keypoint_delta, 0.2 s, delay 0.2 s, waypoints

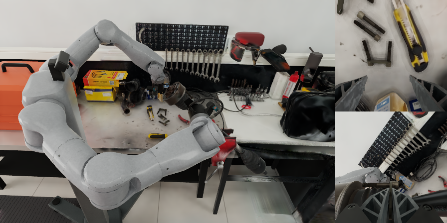R 105 470 717, -6 9 99, 61 79 -4, 3. L -54 720 1112, 3 99 15, -97 0 22, 61. Camera 808, 0 59 81, 100 0 0

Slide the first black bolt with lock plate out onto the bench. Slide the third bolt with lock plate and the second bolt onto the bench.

R499500501505504499500497499 L489480503504500493496499495
